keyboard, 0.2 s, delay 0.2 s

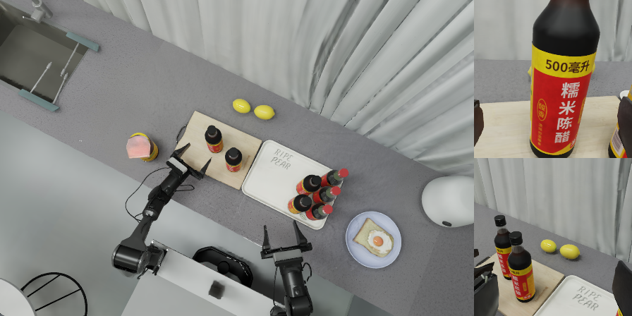R 128 1012 11, -16 25 95, 99 1 17, 79. L -148 1278 292, 60 18 78, 80 -2 -60, 98. Camera 1418, 0 98 21, 100 0 0

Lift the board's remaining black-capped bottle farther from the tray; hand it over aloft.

R> a11 r9 s11 i2 q2 j1
